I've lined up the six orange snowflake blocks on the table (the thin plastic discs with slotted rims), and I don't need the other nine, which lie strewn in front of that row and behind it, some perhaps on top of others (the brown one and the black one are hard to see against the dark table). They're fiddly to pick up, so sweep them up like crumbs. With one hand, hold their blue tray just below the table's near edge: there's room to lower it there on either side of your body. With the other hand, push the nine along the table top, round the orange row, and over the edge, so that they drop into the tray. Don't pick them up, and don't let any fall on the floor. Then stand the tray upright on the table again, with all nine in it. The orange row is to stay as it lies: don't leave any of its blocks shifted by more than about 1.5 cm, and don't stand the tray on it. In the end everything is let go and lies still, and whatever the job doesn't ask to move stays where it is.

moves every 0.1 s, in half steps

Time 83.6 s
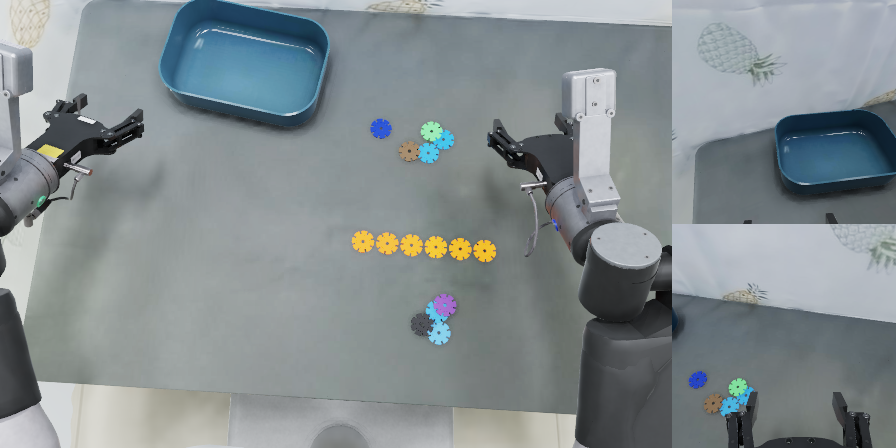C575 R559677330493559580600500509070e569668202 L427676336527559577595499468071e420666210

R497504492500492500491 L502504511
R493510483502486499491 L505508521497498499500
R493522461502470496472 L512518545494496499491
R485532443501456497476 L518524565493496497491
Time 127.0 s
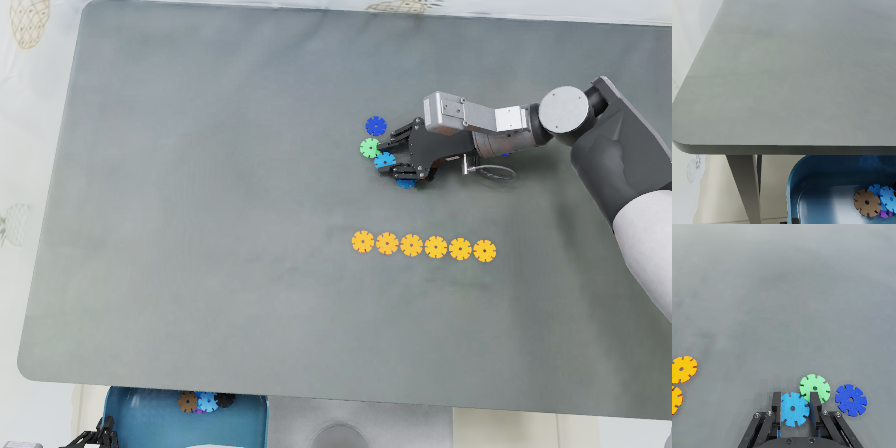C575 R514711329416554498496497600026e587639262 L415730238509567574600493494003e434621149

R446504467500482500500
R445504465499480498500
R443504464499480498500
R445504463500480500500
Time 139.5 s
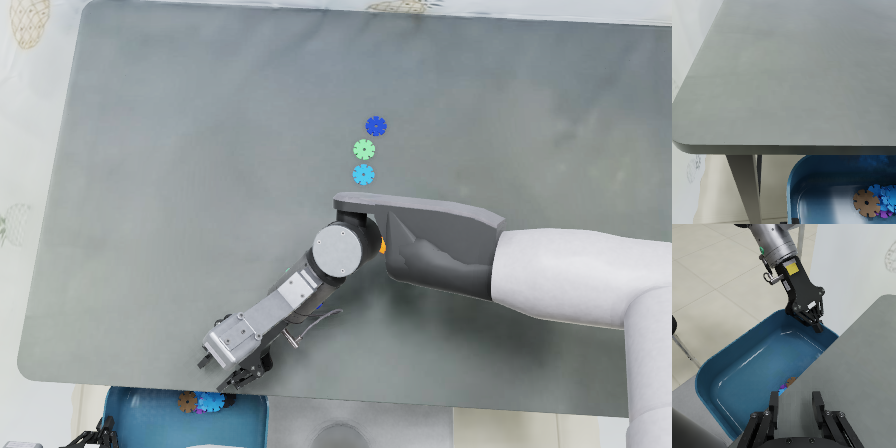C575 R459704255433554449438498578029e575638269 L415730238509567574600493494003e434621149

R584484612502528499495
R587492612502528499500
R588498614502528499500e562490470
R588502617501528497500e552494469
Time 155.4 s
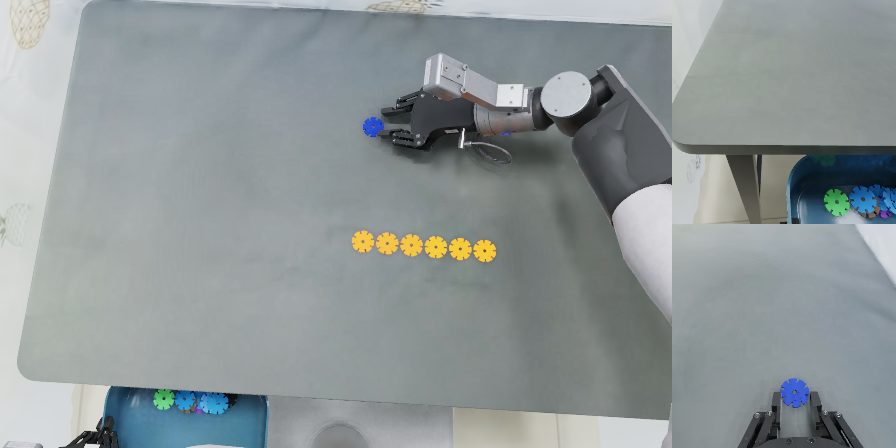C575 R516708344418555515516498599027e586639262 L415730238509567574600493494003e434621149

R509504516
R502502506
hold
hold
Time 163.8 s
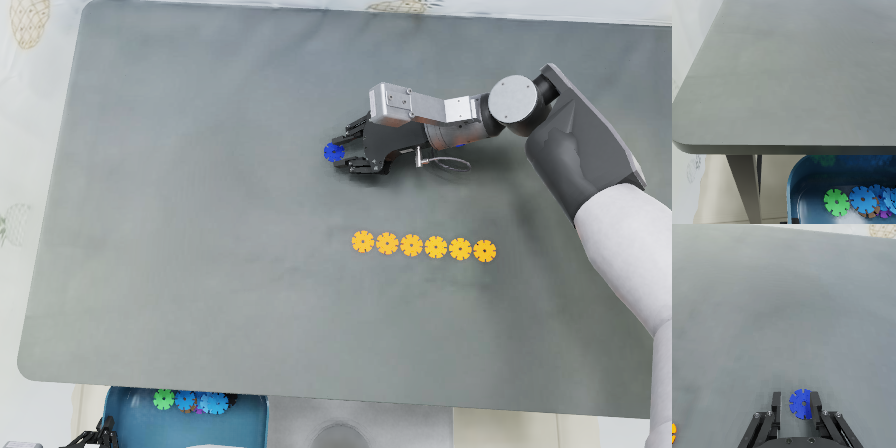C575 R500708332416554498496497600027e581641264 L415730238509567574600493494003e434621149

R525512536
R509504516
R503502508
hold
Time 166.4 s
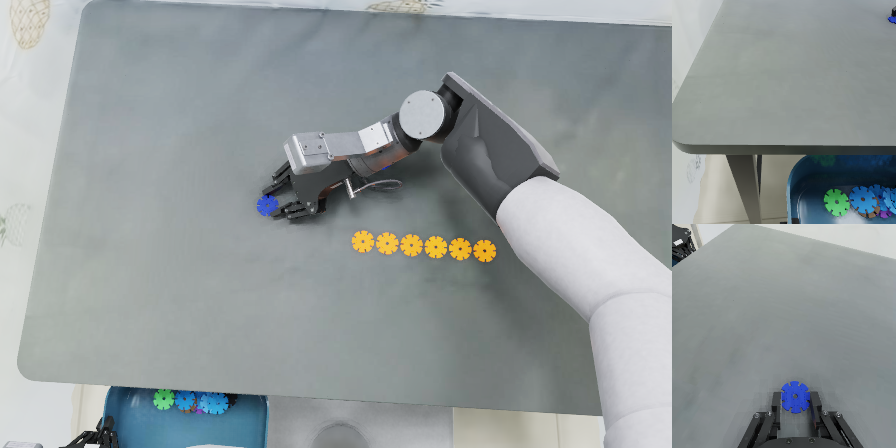C575 R474711312420554474467497594027e566642268 L415730238509567574600493494003e434621149

R462502448500488500500
R462504448500486500500
R462502448500486500500
R463502446499486498500
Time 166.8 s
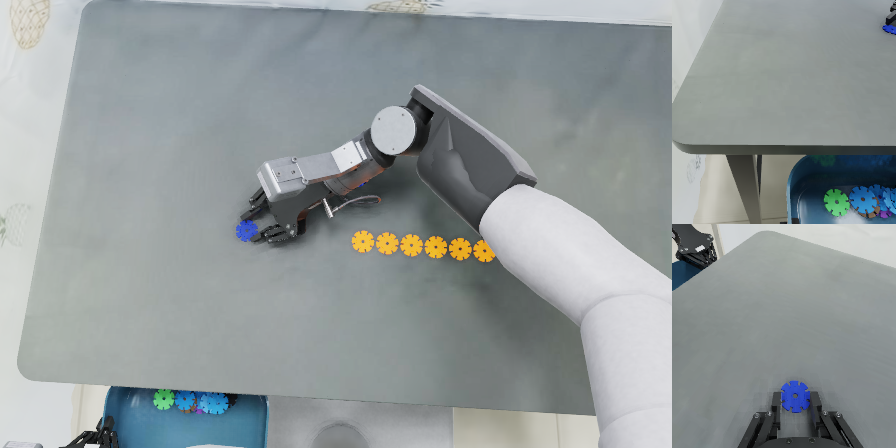C575 R466711303423555467459497591027e564643268 L415730238509567574600493494003e434621149

R463502446500486500500
R464504445500486500500
R466504443498486501500e483496507
R466502443498484501500e478494508
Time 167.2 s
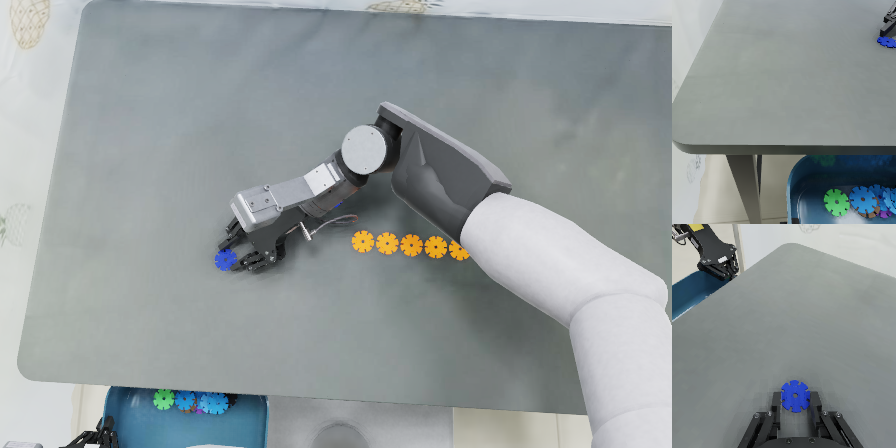C575 R459712292426554459450497587027e561643268 L415730238509567574600493494003e434621149

R467504445502482499500
R465502442502484499500
R465502439499486498500
R466502436499492498500
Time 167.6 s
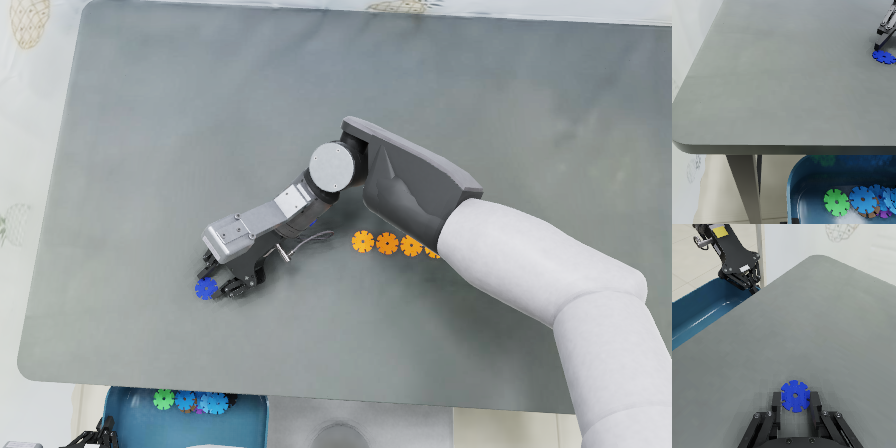C575 R453712283430554453443497582026e557643269 L415730238509567574600493494003e434621149

R465502435500494500500
R467502431500494500500
R467504435
R465502432498496501500
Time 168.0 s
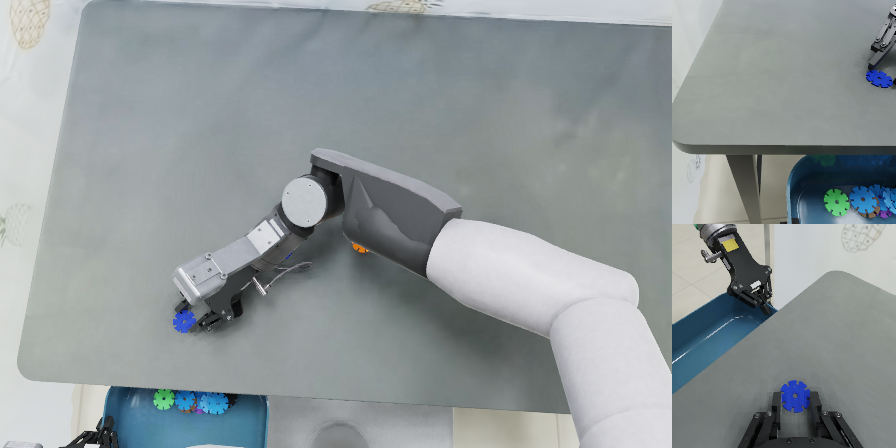C575 R445712270432555452441497580026e556646267 L415730238509567574600493494003e434621149

R467502431
R467502431
R466502429500502500500
R466502433
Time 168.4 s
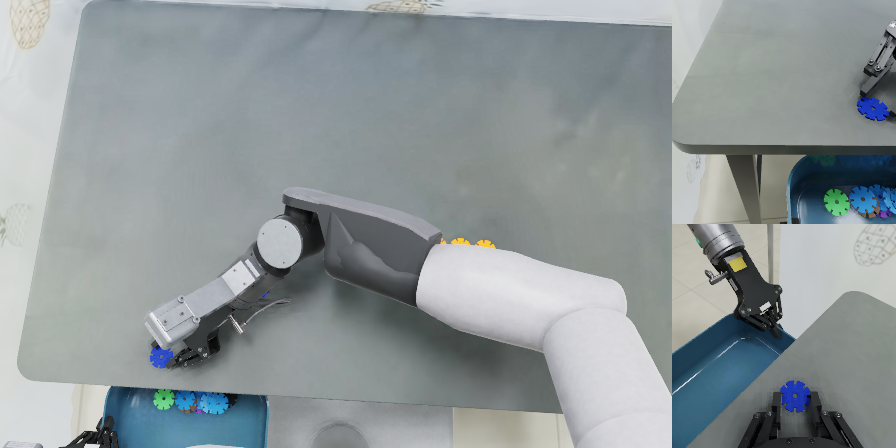C575 R438712258431555452441497581026e556649264 L415730238509567574600493494003e434621149

R471502437498504501500
R471502444500518500500
R472502442499528498500
R482498449497516499509
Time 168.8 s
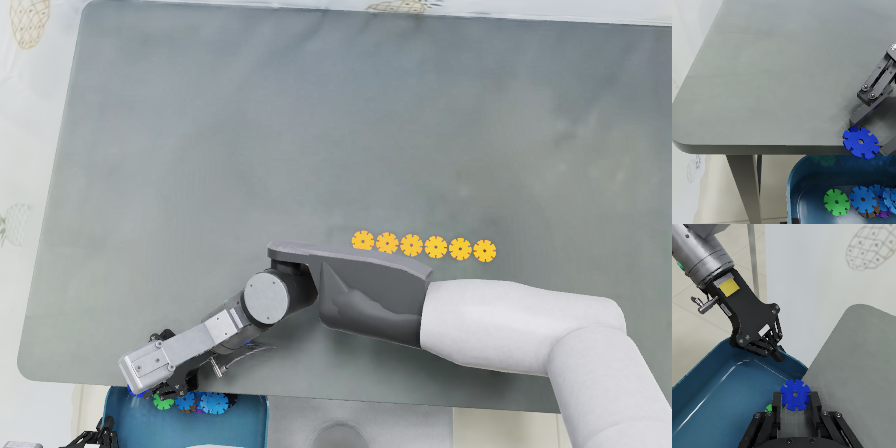C575 R432712248426555462453497588028e558653259 L415730238509567574600493494003e434621149

R487492460497502502509
R494480485500500500506
R497466492
R499474498
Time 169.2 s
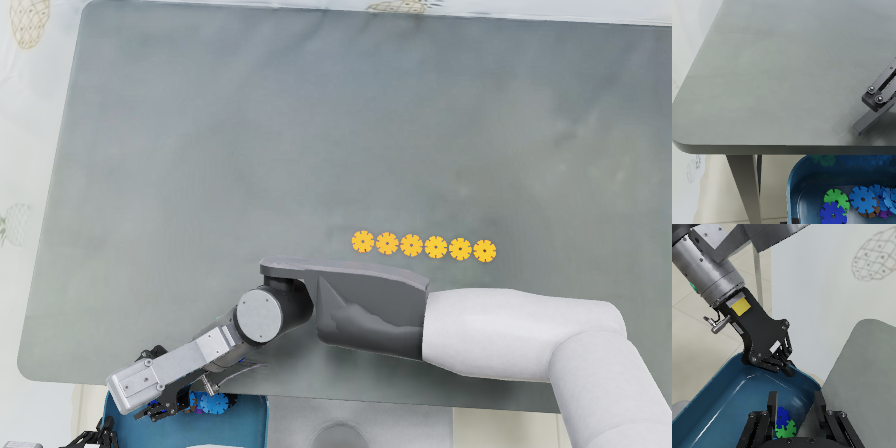C575 R431707245426555462453497588034e558654258 L415730238509567574600493494003e434621149

R501492502e503504493
Re502506492
hold
hold
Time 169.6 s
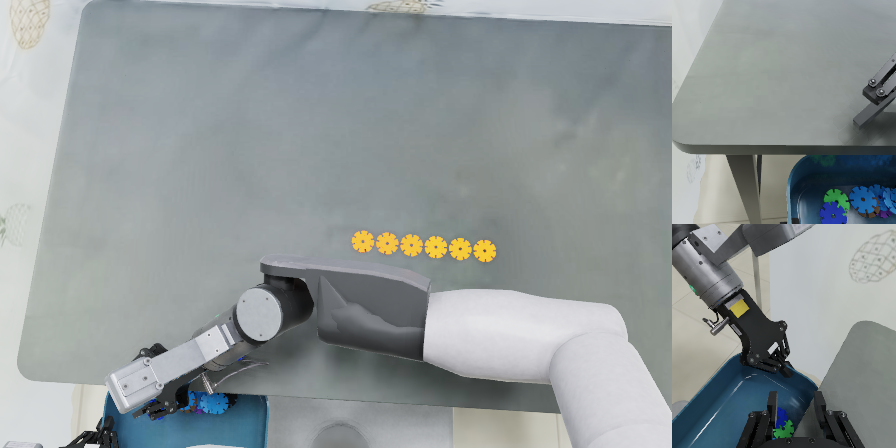C575 R431707245425555462453497588034e559654258 L415730238509567574600493494003e434621149

hold
R516494509500506500500
R530488518500512500500
R564480543500528500492
R590474560500540500492
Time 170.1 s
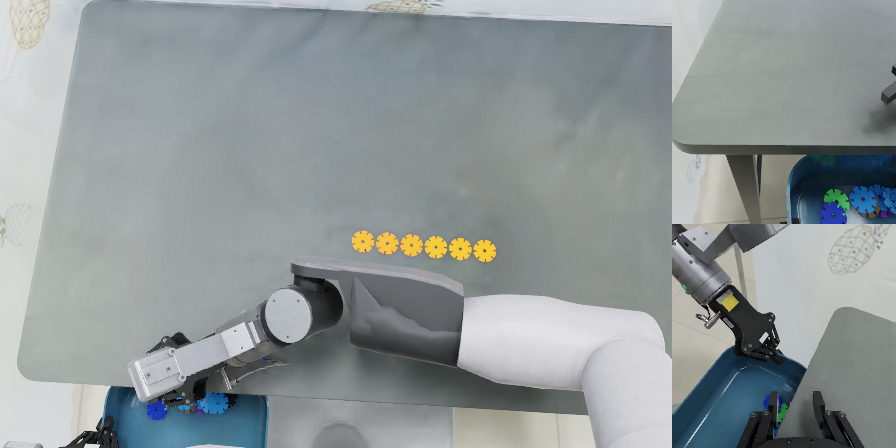C575 R439704251421555473466497594030e570654254 L415730238509567574600493494003e434621149

R615478571499548498493
R624480575499552498500
R629480578499554498500
R629476578499554498500
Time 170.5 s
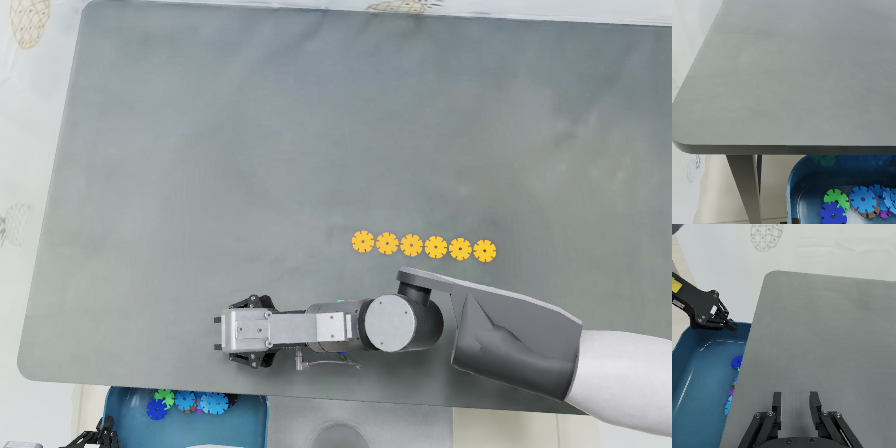C575 R460699266417555500498497600026e592651243 L415730238509567574600493494003e434621149

R629474578499554498500e590466409
R630474576498554497500e577462411
R629474574498554497500
R628474577501554497500
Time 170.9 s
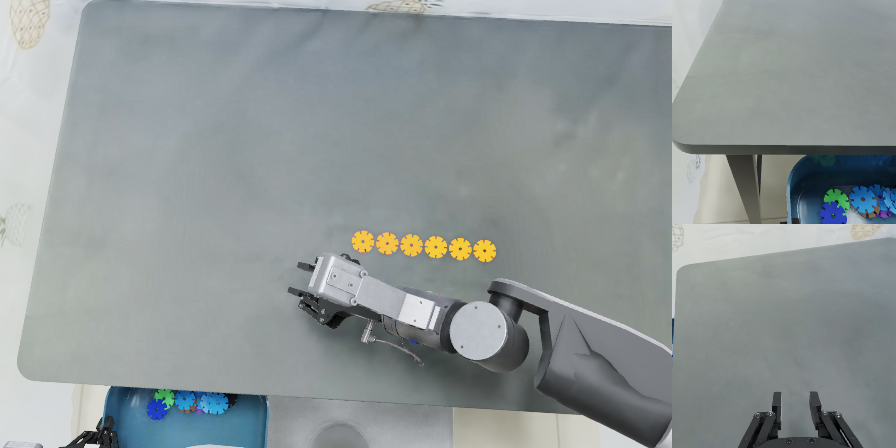C575 R489693285425556535541497591026e610641226 L415730238509567574600493494003e434621149

R628474577501554497500
R628474577499552498500
R627472578499552498500
R628472579499554496500e521466466
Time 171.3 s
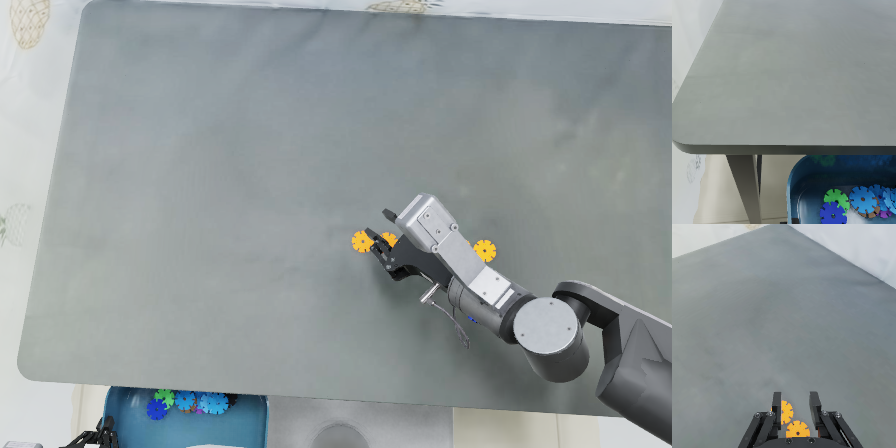C575 R515687302445557561573498568026e617632218 L415730238509567574600493494003e434621149

R625472579501554497500e512478472
R624472577499552498500
R624472577499552498500
R624468582502552499500
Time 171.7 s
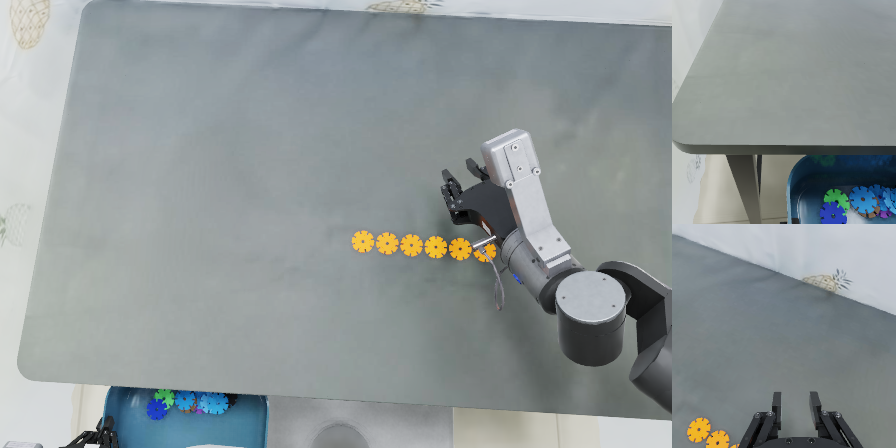C575 R537682316469559575592498540026e619629215 L415730238509567574600493494003e434621149

R610474572500546500500
R599474566499542503500
R567478548499528503500
R542484532501518502500e489522502
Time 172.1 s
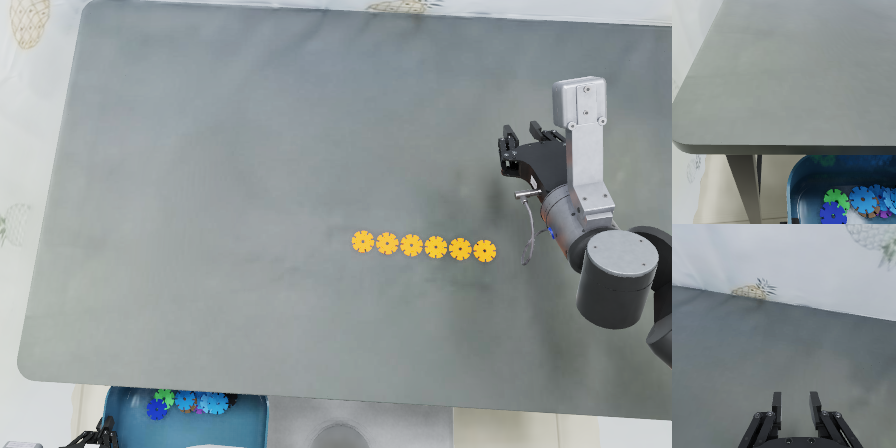C575 R557677328491559580599499511026e618630216 L415730238509567574600493494003e434621149

R519492516501508502500e492518498
R503500505
hold
hold
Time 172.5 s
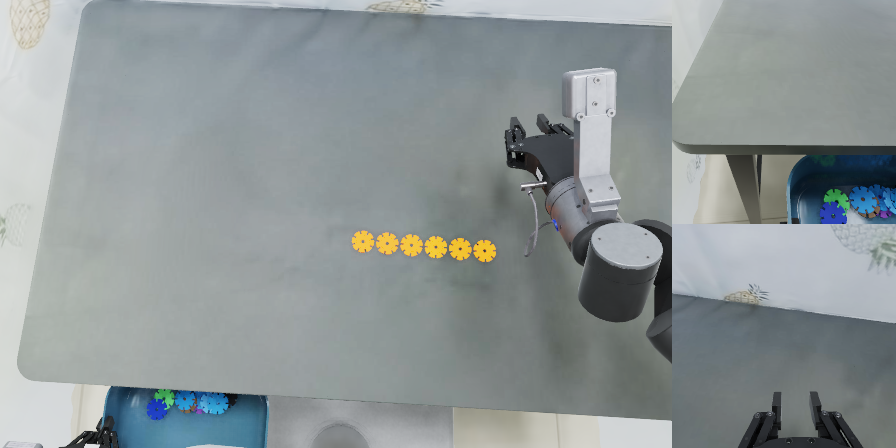C575 R559676330493559580600500509026e617632216 L415730238509567574600493494003e434620149

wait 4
L500500493
L498500487
L497500471
L495498462e489478495
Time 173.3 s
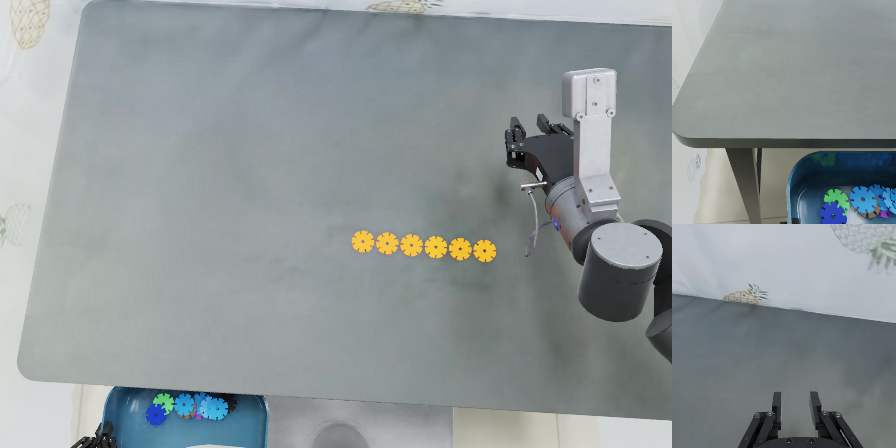C575 R559677330493559580600500509026e617632216 L414729235509566575600493494003e434619148

L493486459e487466492
L497474461497502499497
L495448475
L489428488
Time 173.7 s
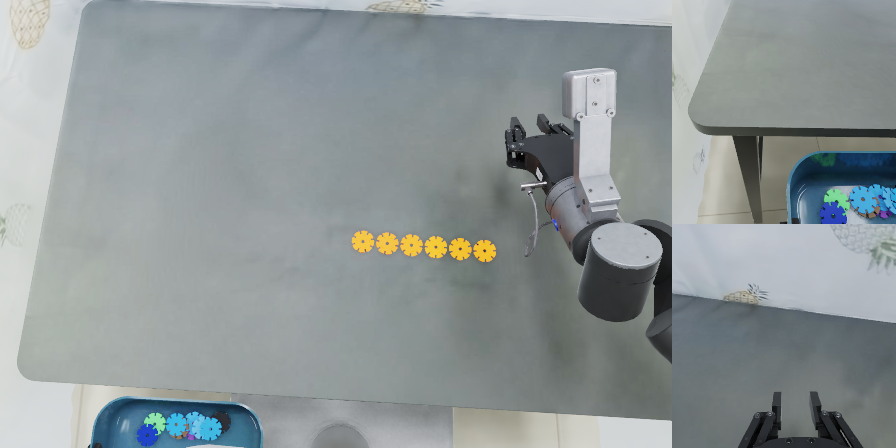C575 R559677330493559580600500509026e617632216 L413724229509567574600492494003e432611147

L489408495
L491398497
L491402508e614474492
L480408524
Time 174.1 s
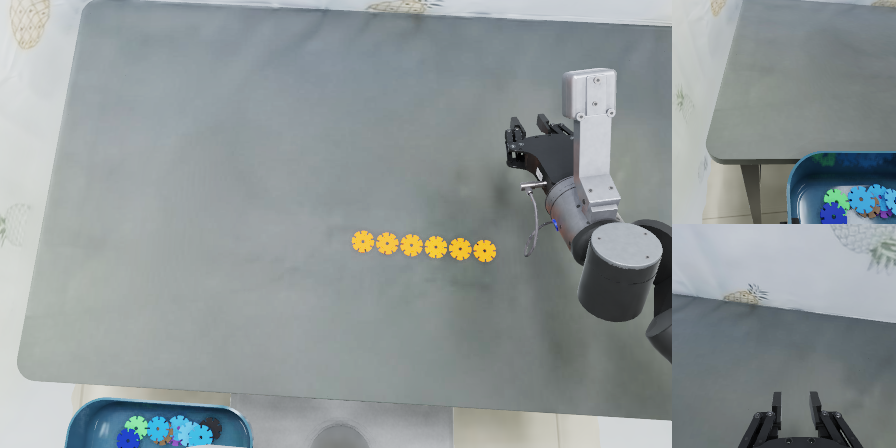C575 R559677330493559580600500509026e617632216 L412704230511567573599491493003e445601144

L488432557
L494452582
L504474614
L506488632e431568506
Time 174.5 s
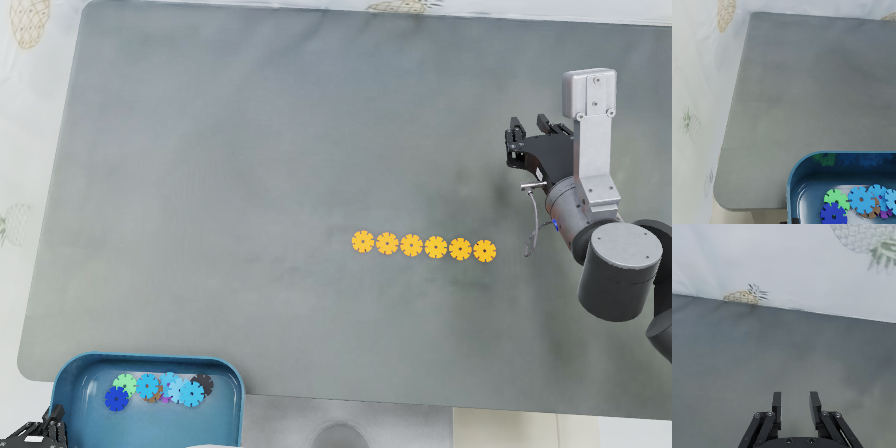C575 R559677330493559580600500509026e617632216 L410697246508568573600493496003e446607145

L511492643504504499497e419590517
L517492644504506499497
L515492648504504499497
L515490648506502498497
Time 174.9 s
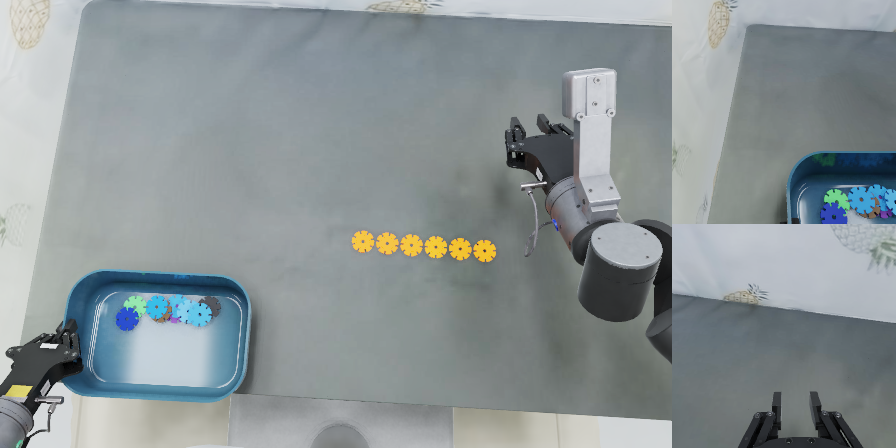C575 R559677330493559580600500509026e617632216 L412697273509569572600492495003e431627152

L513492642507502500497
L512498633
L509508608
L510512588
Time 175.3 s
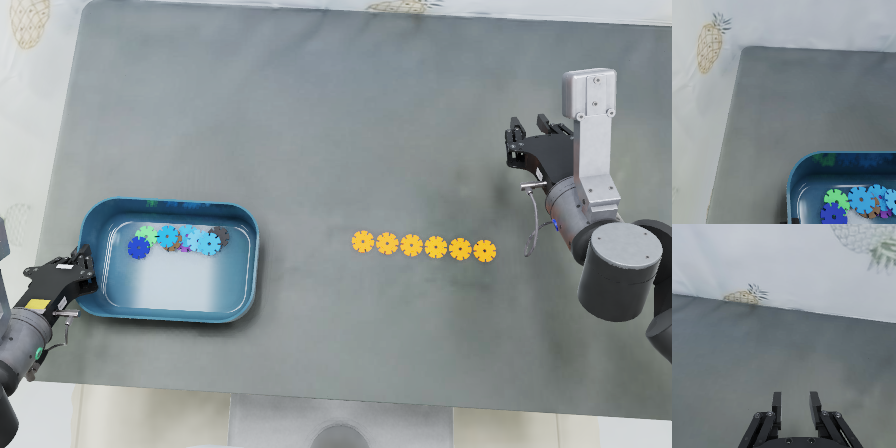C575 R559677330493559580600500509026e617632216 L413699296509567574600493494003e422646167

L505520553
L504518531
L502514513
L502506506
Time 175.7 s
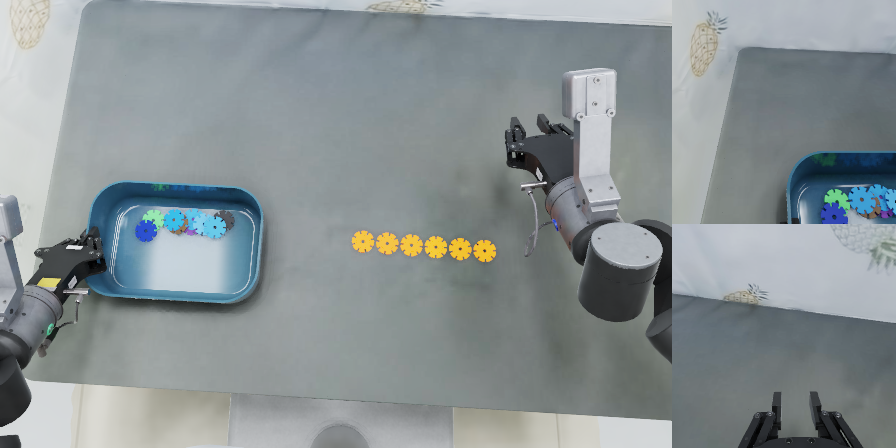C575 R559677330493559580600500509026e617632216 L414702301510567574600492494003e421650173

L499502503
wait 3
L498502501500500500514
L500502500500500500513
L500502500500500500511
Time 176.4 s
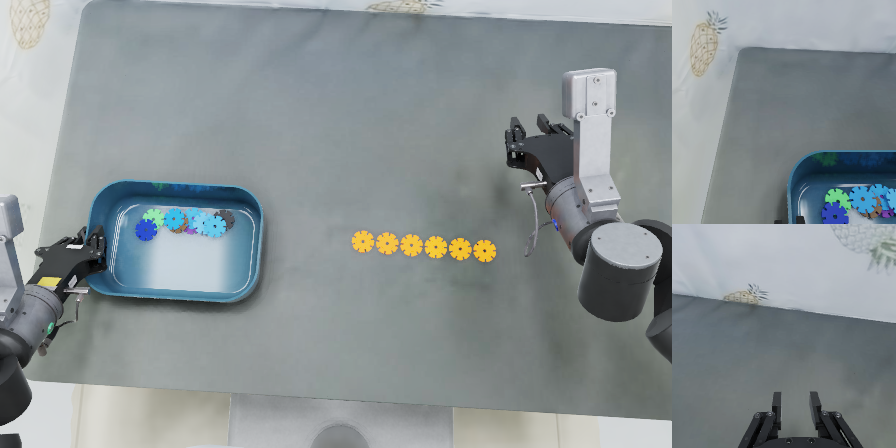C575 R559677330493559580600500509026e617632216 L414702302510567574600492494014e421650173

hold
hold
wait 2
L499496498500500500507
L499492496500500500507
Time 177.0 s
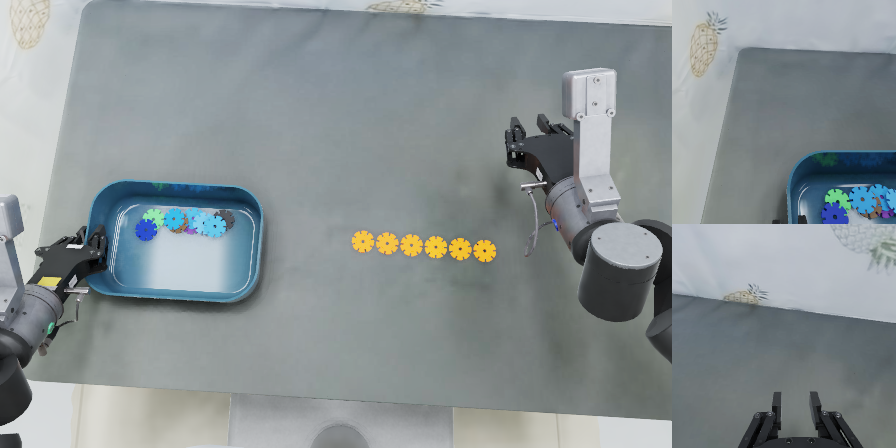C575 R559677330493559580600500509026e617632216 L414702302510566574600492494018e421650173

L498478487500500500511
L496468481500500500508
L497456478500500500509
L496450476499500498506
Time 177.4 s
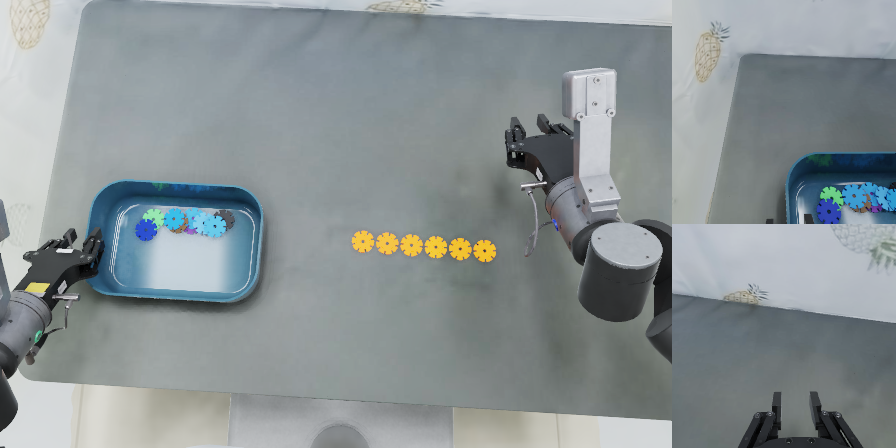C575 R559677330493559580600500509026e617632216 L414696299510567574600493493029e421648170

L496456481500500500505
L495468486
L500486490
L499496496
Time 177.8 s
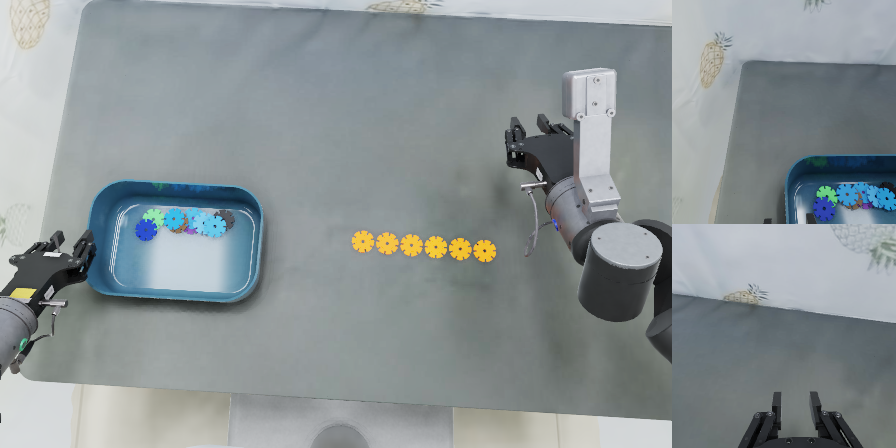C575 R559677330493559580600500509026e617632216 L413689297510566574600493493033e421646168

hold
hold
hold
hold
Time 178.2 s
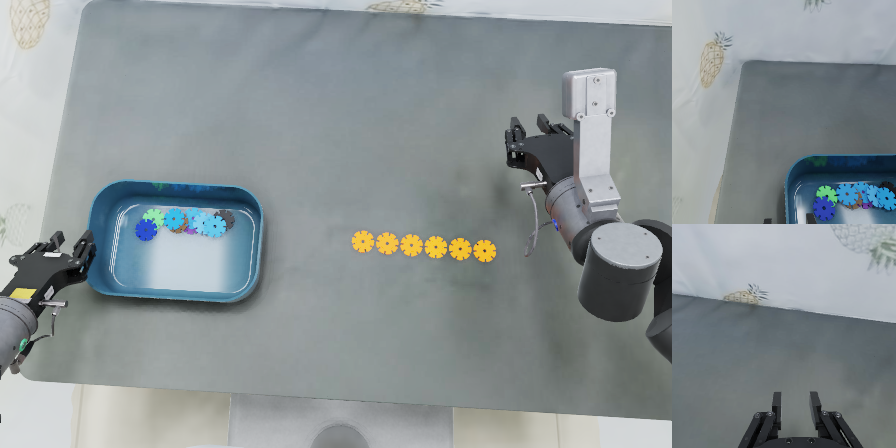C575 R559677330493559580600500509026e617632216 L413689297510566574600493493033e421646168

hold
hold
hold
hold
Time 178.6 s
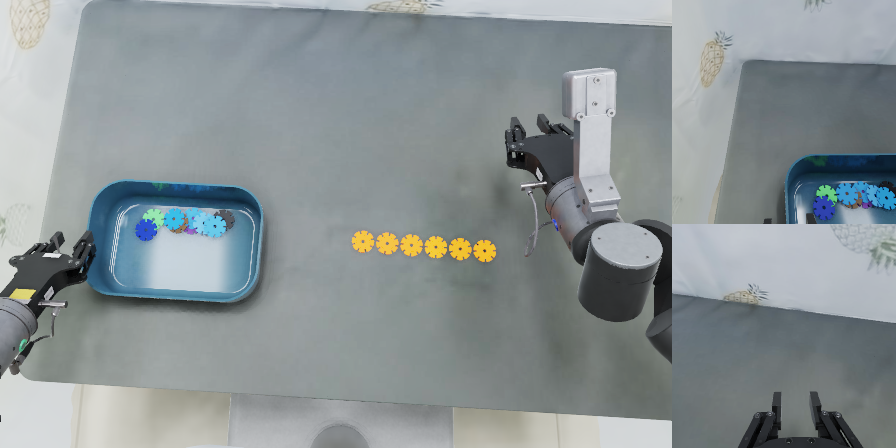C575 R559677330493559580600500509026e617632216 L413690296510566574600493493033e421646168

hold
hold
hold
hold
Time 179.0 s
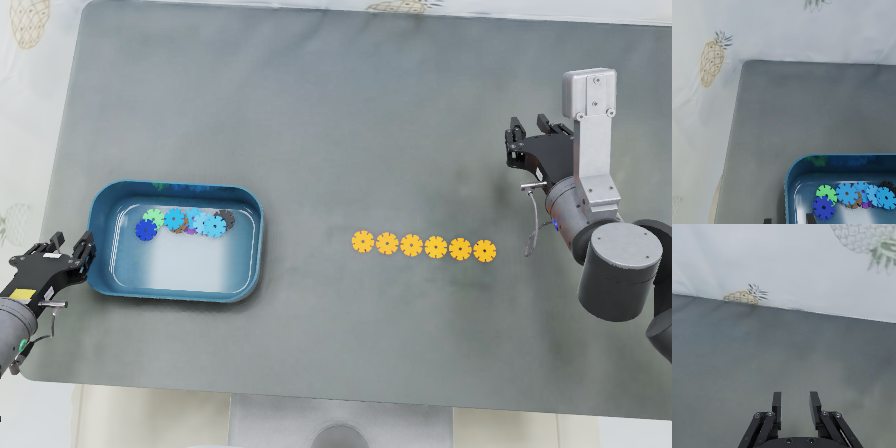C575 R559677330493559580600500509026e617632216 L413690296510566574600493493033e421646168

done
